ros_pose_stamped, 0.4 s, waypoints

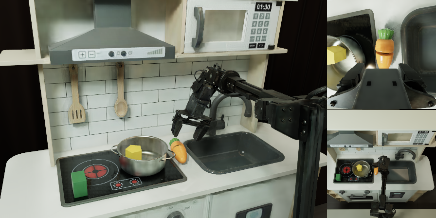R 359 2 72, 15 27 -95, -14 -94 -30, 50. Camera -203 329 391, 84 -39 -37, -41 -91 3
pose: {position: {x: 0.3595, y: 0.0020, z: 0.0724}, orientation: {x: -0.984, y: 0.082, z: -0.065, w: 0.145}}
gripper: {position: 0.0503}

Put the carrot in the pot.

pose: {position: {x: 0.3626, y: -0.0055, z: 0.0710}, orientation: {x: -0.980, y: 0.105, z: -0.073, w: 0.154}}
gripper: {position: 0.0510}
